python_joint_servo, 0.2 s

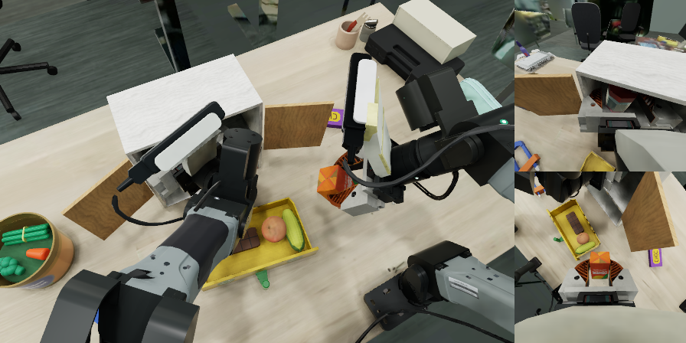R joints -6 54 47 -61 -28 -51, 213 -183 145, 36 44 -82, 77 -64 0, 49. L joints -44 107 58 14 -56 -31, 432 50 136, 91 29 -31, 30 -95 1, 86. Camera 66 58 659, 41 -21 -89, -46 -89 0
right.servo_j([-0.105, 0.949, 0.815, -1.069, -0.490, -0.885])
right.gripper.move(0.049)
left.servo_j([-0.762, 1.869, 1.011, 0.252, -0.978, -0.534])
left.gripper.move(0.086)

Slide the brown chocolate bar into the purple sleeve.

right.gripper.move(0.043)
left.servo_j([-0.802, 1.833, 0.985, 0.167, -1.014, -0.601])
